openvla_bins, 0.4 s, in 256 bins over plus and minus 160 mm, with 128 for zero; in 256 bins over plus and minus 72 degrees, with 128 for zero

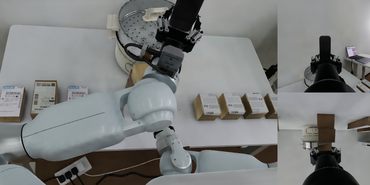R 33 -24 930, -26 -83 49, -95 14 -27, 82. L 118 -202 678, 32 -77 55, 93 36 -5, 62. Camera 915, 16 -53 -83

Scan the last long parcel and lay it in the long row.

125 120 133 128 128 128 254 128 128 128 128 128 128 65
